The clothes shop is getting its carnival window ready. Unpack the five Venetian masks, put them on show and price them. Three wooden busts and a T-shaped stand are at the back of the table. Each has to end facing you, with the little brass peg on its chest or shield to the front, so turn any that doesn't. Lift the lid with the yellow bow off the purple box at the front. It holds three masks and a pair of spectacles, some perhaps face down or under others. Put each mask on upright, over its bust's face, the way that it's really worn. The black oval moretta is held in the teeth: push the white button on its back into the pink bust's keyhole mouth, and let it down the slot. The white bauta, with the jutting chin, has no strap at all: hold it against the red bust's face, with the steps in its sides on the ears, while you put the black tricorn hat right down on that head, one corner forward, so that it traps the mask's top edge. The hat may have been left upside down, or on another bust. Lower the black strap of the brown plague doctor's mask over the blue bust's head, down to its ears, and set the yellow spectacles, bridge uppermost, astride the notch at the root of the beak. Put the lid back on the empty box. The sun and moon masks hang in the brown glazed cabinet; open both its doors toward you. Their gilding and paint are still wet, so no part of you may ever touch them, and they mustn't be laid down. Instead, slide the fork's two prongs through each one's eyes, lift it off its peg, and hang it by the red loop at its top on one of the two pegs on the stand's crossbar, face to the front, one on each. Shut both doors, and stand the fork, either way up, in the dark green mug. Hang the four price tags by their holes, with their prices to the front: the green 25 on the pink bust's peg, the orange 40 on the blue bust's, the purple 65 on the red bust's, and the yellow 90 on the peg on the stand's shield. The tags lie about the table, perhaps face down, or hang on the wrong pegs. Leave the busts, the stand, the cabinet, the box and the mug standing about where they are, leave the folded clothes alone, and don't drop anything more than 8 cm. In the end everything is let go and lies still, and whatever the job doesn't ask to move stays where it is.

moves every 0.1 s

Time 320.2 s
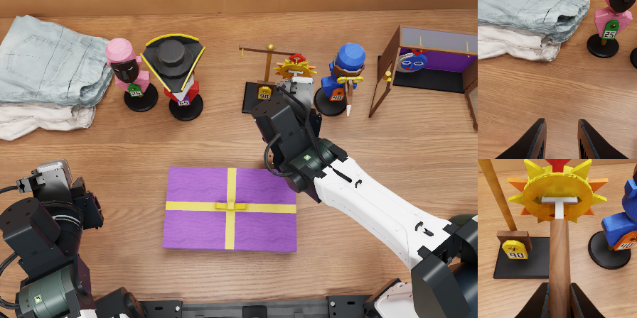C571 R530682342513559579599497485014 L429673301484557581598500520022

R496504497495500504490
R496503497495500504490
R495503498495500504490
R496503498497500504490
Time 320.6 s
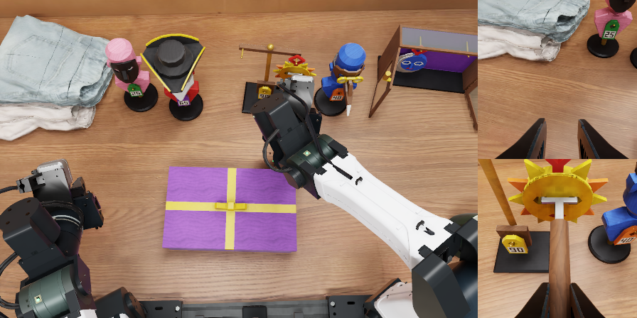C571 R530682342513563577599497485014 L429673301484557581598500520022

R496503498498500504490
R497503498498500504490
R497503498498499503490
R498503498498499502490
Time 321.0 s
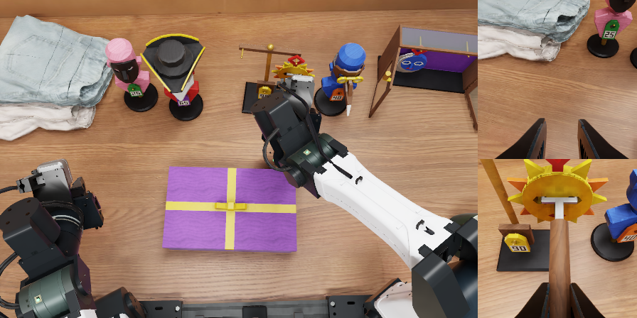C571 R530683342512564576599499485014 L429673301484557581598500520022

R498502498
R499501499
hold
hold
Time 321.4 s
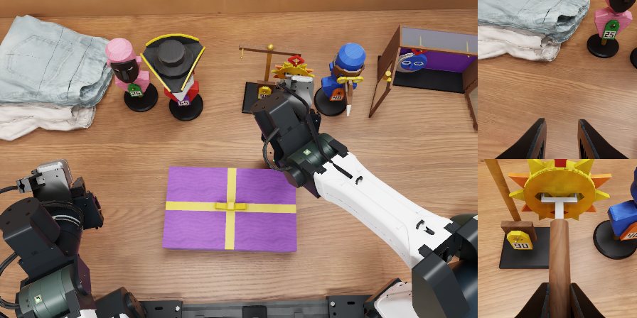C571 R529683341511565576599500486014 L429673301484557581598500520022

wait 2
R499500497
R498500494
R498500493501499500490
R500499495
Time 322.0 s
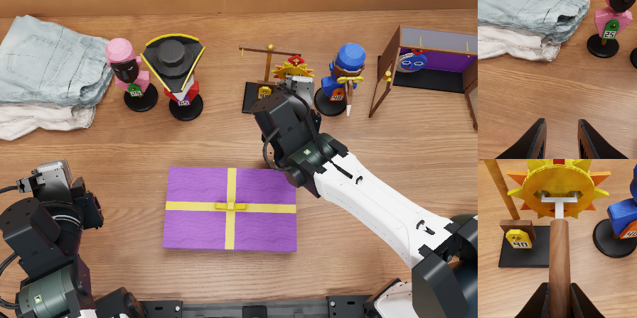C571 R529683341511565575599500486014 L429673301484557581598500520022

R501499496
R501499496
R501499496
R501499496
R501499496
R501500496
R501501496
R500502497
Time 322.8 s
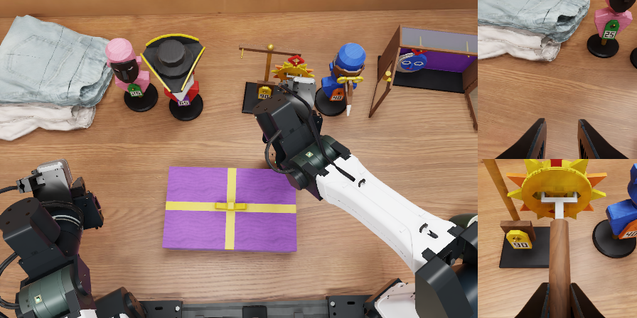C571 R530683340511564576599501486014 L429673301484557581598500520022

R500502498
hold
hold
hold
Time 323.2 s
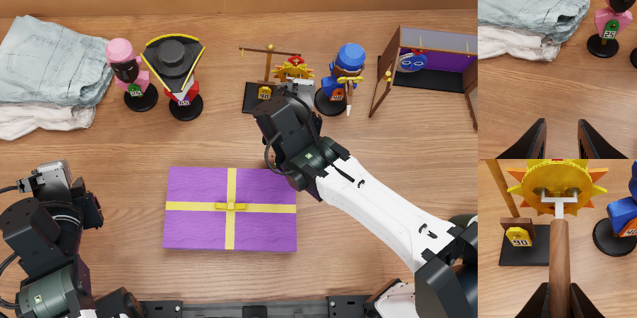C571 R530683340511564576599500486014 L429673301484557581598500520022

hold
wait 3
R500500496
R500500492
R500499489500499500490
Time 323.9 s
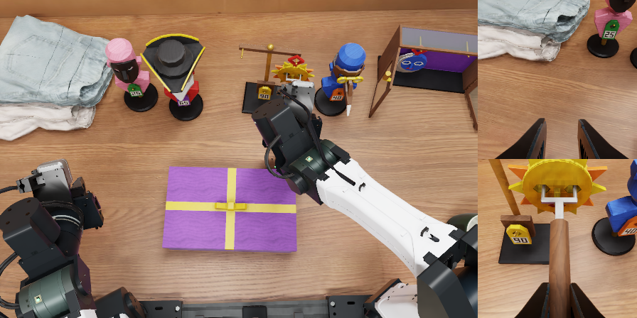C571 R530683339511564576599500487014 L429673301484557581598500520022

R500499488500498500490
R501500488
R501501488499498500490
R501502485499498500490
